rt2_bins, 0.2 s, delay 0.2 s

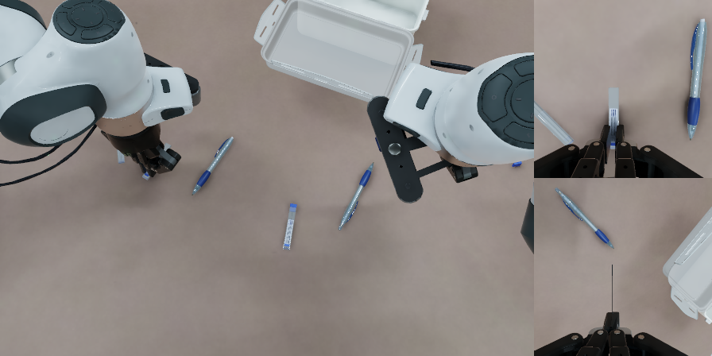R 371 -244 159, 44 -12 -89, 86 33 38, 1. L 391 179 15, 1 0 -100, -50 -87 -1, 10. Camera 0 -3 799, 43 -1 -90, 0 -100 1

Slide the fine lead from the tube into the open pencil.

0 128 128 128 128 128 128 254 128 128 138 128 128 128 183
